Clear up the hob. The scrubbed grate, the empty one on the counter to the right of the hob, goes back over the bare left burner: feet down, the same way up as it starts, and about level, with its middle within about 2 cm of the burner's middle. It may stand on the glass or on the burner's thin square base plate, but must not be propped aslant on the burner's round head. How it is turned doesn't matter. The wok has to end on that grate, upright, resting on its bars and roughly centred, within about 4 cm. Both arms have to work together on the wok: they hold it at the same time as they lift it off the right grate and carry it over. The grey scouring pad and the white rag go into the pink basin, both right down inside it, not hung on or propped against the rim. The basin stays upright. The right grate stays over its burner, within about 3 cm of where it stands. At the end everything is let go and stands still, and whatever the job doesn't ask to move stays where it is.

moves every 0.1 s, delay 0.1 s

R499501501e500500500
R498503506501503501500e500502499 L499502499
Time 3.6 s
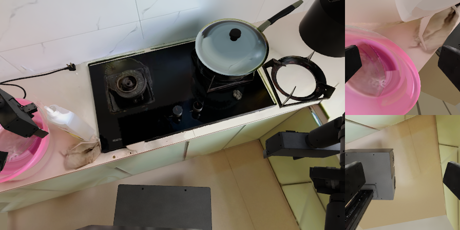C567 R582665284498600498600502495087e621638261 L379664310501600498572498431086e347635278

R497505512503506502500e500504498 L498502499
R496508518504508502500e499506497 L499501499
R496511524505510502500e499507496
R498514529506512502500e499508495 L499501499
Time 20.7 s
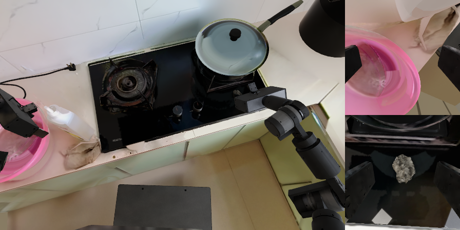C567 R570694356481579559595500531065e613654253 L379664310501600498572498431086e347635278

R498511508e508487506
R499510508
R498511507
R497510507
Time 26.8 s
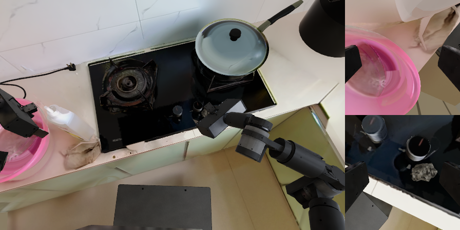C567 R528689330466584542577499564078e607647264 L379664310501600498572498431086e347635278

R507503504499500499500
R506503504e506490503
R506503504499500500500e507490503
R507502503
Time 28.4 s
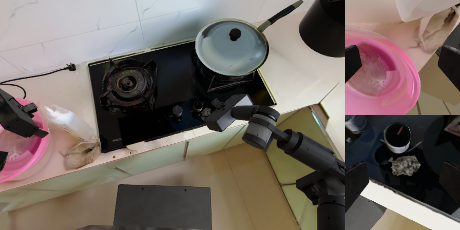C567 R535692334467586539576500564078e612642265 L379664310501600498572498431086e347635278

R501501501
R501501501
R502501501
R502501501
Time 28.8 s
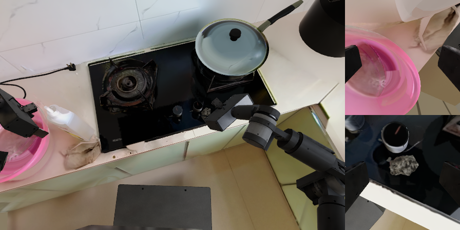C567 R535692335467586539576500565078e612641265 L379664310501600498572498431086e347635278

R502501501
R502501501e502495502
R501501501e502494502
hold
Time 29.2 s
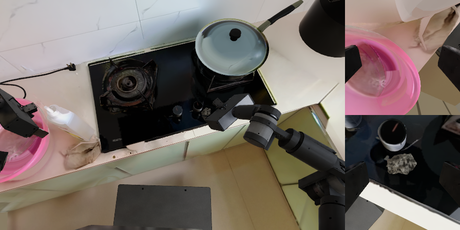C567 R536692335467586539576500565078e613641264 L379664310501600498572498431086e347635278

hold
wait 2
R498505502
R496510504
R495512504
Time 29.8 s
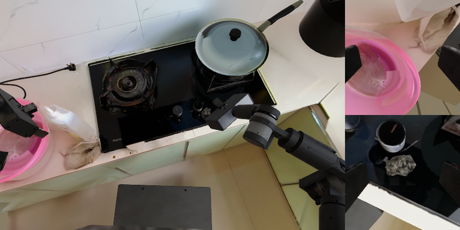C567 R535694336467586539576500564078e612641265 L379664310501600498572498431086e347635278

R495513504
R495512504
R495512503
R495512503
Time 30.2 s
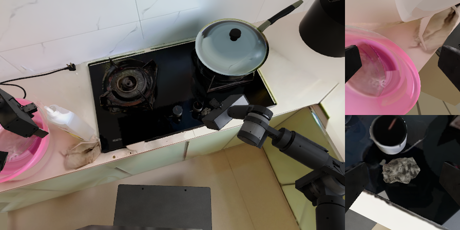C567 R533700338467586539577500564078e610642265 L379664310501600498572498431086e347635278

R497508502e497496504
R498505502e499494505
R498505503
R499503502499500500460
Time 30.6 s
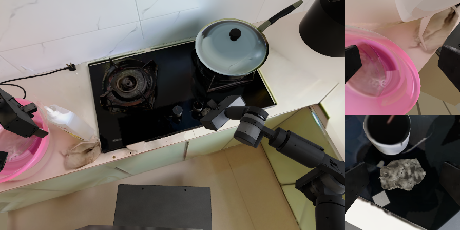C567 R532703339467586539576500565078e609642266 L379664310501600498572498431086e347635278

R500501500499500500460
R500500500500500500460
R500500500500500500460
R500500500500500500464
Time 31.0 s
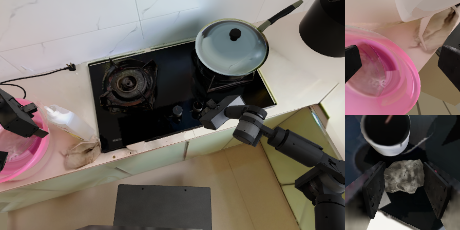C567 R532703339467586538577501564037e609642266 L379664310501600498572498431086e347635278

R500500500500500499464
R500500500500500499464
R500494499
R502488498
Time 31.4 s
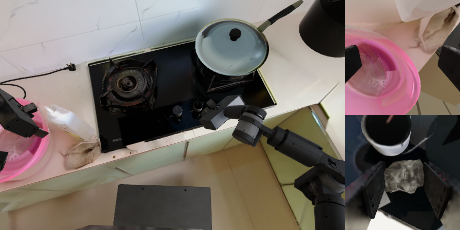C567 R532703339468587538576500565037e609641267 L379664310501600498572498431086e347635278

R503487498
R503487498
R502487497
R502487497
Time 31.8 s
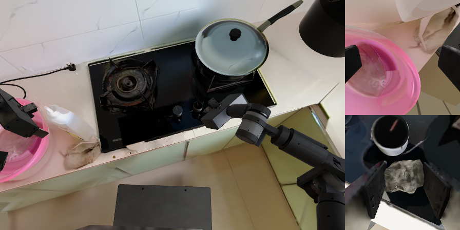C567 R533697338468587538576500565037e610639267 L379664310501600498572498431086e347635278

R502489498
R501495500
hold
hold
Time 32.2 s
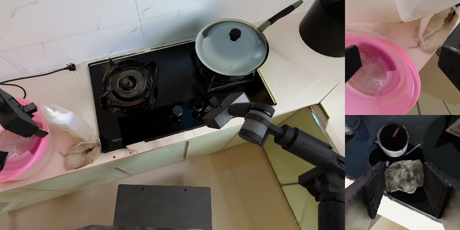C567 R534694337468587538576500565036e610638268 L379664310501600498572498431086e347635278

hold
R483477497502499502490e494496505
R454436490506497506490e482489516
R452430487507497507490e480487517
R477466493504498503490e490493508
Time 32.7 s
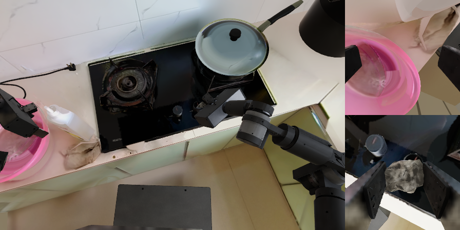C567 R519673334461581543574501567036e607636271 L379664310501600498572498431086e347635278

R496494499
hold
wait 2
R494503499499500500490e495500502
R477514497497500500490e481502507
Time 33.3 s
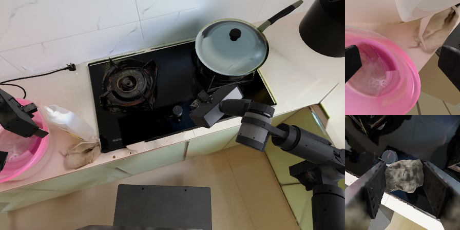C567 R518673334461582542574501567036e601634274 L379664310501600498572498431086e347635278

R456526494495500499490e464504511
R440533489494500498490e449504512
R432536484495500498490e441503510
R428535479498499497490e437502504
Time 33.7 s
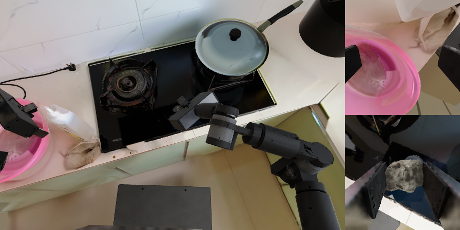C567 R494686331463585536575505566035e584635278 L379664310501600498572498431086e347635278

R433530477500498497490e438501499
R440523477501498497490e444499495
R454515481502499498490e455498493
R472507488e474498495
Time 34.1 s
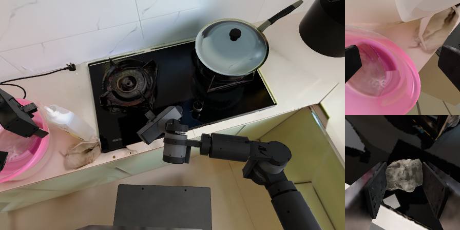C567 R469697322466587536574501567035e563636278 L379664310501600498572498431086e347635278

R489502495e490499498
R498500499
hold
hold
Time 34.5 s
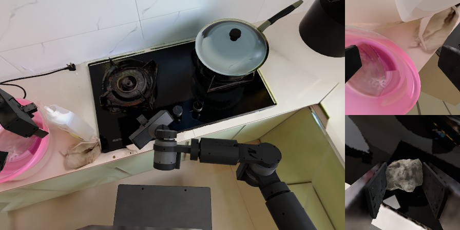C567 R466697321466586537574501567035e558636277 L379664310501600498572498431086e347635278

hold
R500505500
R500510500
R500509499
R500505500e496515491
R500505500e496516490
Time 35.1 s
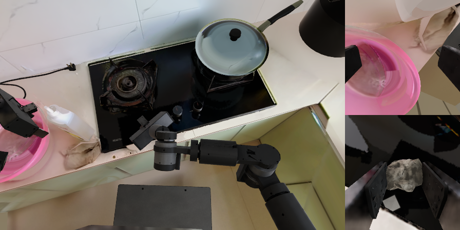C567 R466701322466586537574500567035e558638276 L379664310501600498572498431086e347635278

R500504498500500500531
R500500500500500499531
R500500500500500500520
hold
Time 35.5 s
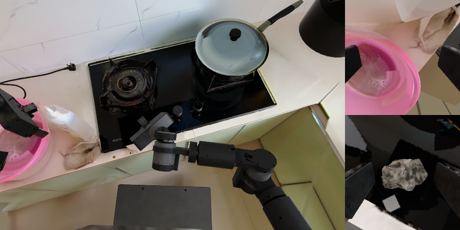C567 R467702321466587537574500567065e557641274 L379664310501600498572498431086e347635278

hold
hold
R501494499500500500505
R502488498500500500505
